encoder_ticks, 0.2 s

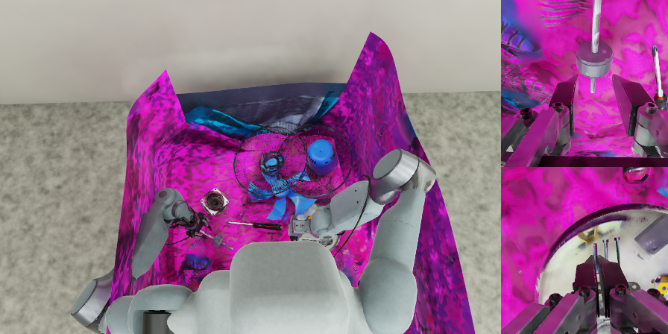R joints 12 67 -124 94 66 -16 9, 252 -156 42, 0 14 -99, 100 -3 0, 4. L joints 59 -49 2 -90 -147 11 -75, 266 196 96, -19 -32 -93, 86 -50 0, 29. Camera 36 47 1583, 31 -1 -95, -3 -100 0
2180,2806,638,3119,2800,1861,2150,4,2721,1494,2066,1019,370,2172,1195,29

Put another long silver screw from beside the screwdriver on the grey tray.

2164,2813,637,3098,2793,1869,2152,0,2721,1494,2066,1019,370,2172,1195,30
